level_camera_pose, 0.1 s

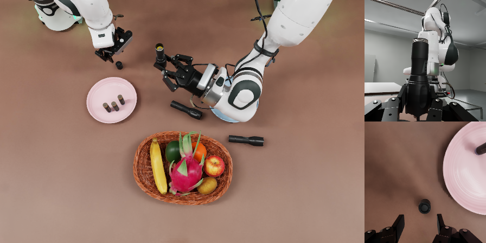R -279 960 615, 1 100 1, -59 1 -81, 55. L -85 808 492, -85 -33 42, 45 -1 89, 38. Camera 1050, -2 94 33, 100 2 0
R430740404501600501441501419055 L479702373415467542545499589038

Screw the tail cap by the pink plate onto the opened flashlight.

R429744403500600500446500416056 L479702373415468542545499589000
